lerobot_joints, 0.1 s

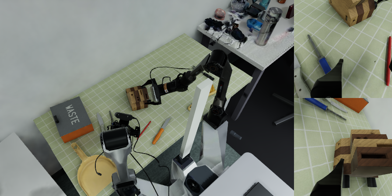R joints 26 97 -29 -27 -33 -28, 325 -80 92, 62 57 -54, 77 -31 56, 89. L joints -27 89 -19 50 -26 -26, 238 102 53, 41 -57 -71, -81 -58 -1, 87. Camera -321 443 1147, 47 -39 -79, -64 -77 0
{"right_j1.pos": 25.7, "right_j2.pos": 96.6, "right_j3.pos": -29.1, "right_j4.pos": -26.7, "right_j5.pos": -33.3, "right_j6.pos": -28.1, "right_grip.pos": 89, "left_j1.pos": -27.3, "left_j2.pos": 89.1, "left_j3.pos": -19.1, "left_j4.pos": 49.7, "left_j5.pos": -26.2, "left_j6.pos": -25.8, "left_grip.pos": 86}

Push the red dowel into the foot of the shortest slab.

{"right_j1.pos": 25.9, "right_j2.pos": 97.6, "right_j3.pos": -30.1, "right_j4.pos": -25.8, "right_j5.pos": -34.3, "right_j6.pos": -29.1, "right_grip.pos": 89, "left_j1.pos": -27.4, "left_j2.pos": 90.0, "left_j3.pos": -17.5, "left_j4.pos": 57.8, "left_j5.pos": -31.3, "left_j6.pos": -24.4, "left_grip.pos": 86}
